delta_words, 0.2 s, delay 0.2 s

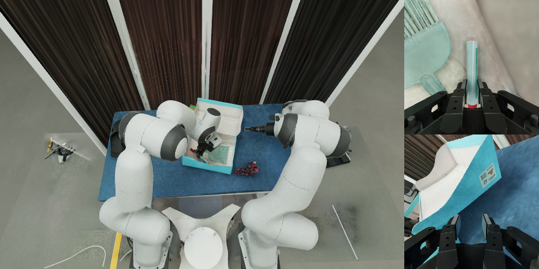R 276 1087 721, -83 45 31, 55 69 47, 34. L -15 1138 577, -21 95 -21, -64 -30 -70, 14. Camera 1164, 0 85 53, 100 0 0

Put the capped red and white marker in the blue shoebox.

R left 1 tipaway 0 close 34 L tipaway 0 open 20
